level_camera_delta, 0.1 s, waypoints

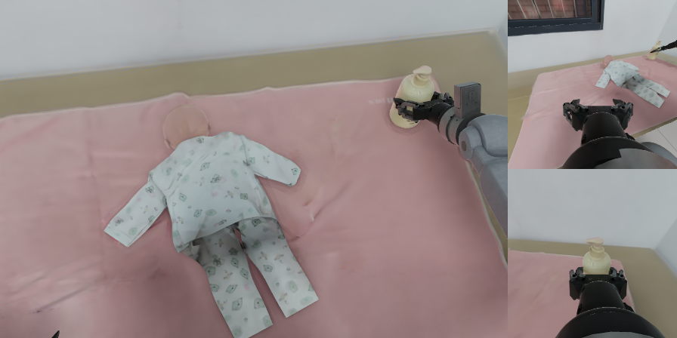R 361 914 704, -20 58 79, 97 0 25, 72. L -368 829 171, 12 59 80, 98 4 -17, 102. Camera 1002, 0 87 49, 100 0 0

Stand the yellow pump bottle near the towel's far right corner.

R500514500501499500459
